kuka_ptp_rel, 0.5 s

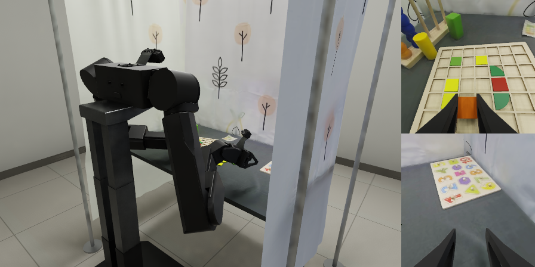R joints 13 25 21 -125 -1 -53 48, 332 -300 114, 82 -34 -45, -39 -92 0, 38. L joints 22 -19 -58 93 8 74 -49, 467 178 46, 80 35 -49, 34 -93 -11, 23. Camera -559 -776 589, 72 60 -34, 64 -77 0

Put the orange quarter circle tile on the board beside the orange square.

R: GRIP(38.3)
L: PTP_REL {A1 -1.82, A2 0.62, A3 3.00, A4 -0.26, A5 -2.61, A6 -1.91, A7 -2.81}
L: GRIP(16.8)
